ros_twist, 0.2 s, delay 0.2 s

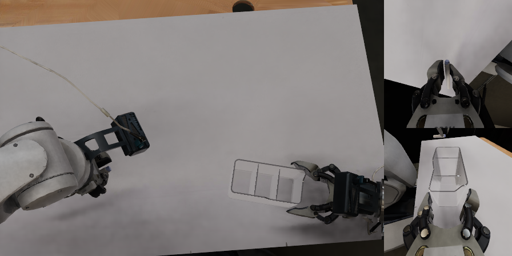R 259 -176 55, 23 94 -25, 97 -24 0, 66. L 316 173 80, 11 -17 -98, -92 -39 -3, 12. Camera 167 19 921, 25 -2 -97, -8 -100 0

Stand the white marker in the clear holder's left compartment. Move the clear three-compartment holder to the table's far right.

right_twist: {linear: {x: 0.167, y: -0.078, z: 0.040}, angular: {x: 0.00, y: -0.01, z: -0.07}}
right_gripper: {position: 0.045}
left_twist: {linear: {x: 0.075, y: -0.176, z: 0.194}, angular: {x: -0.69, y: -0.46, z: 0.02}}
left_gripper: {position: 0.000}
